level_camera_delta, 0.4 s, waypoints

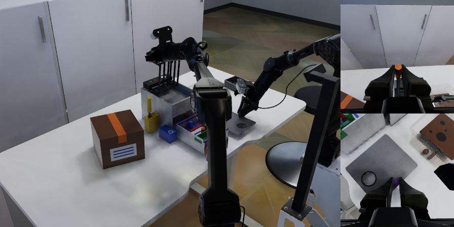R 288 722 1200, -46 89 -1, -1 0 100, 14. L -67 471 1194, -62 35 70, 75 0 66, 14. Camera 762, 0 52 86, 100 0 0

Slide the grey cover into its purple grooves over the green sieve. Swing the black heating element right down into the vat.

R473453496501507501486 L537515460488500489495
